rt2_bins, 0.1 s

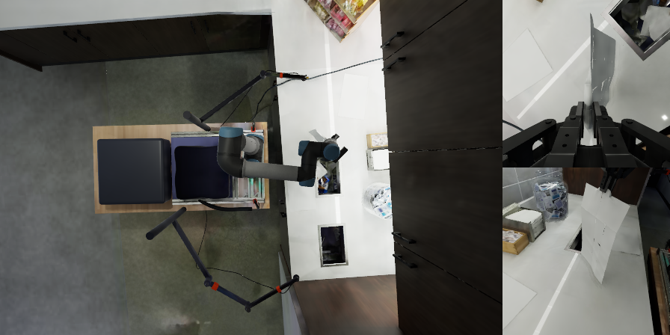R 430 150 327, 20 23 -95, -63 -72 -30, 9. Camera -7 65 1994, 0 -3 -100, 100 -1 0

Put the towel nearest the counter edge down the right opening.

0 139 116 131 128 128 122 254
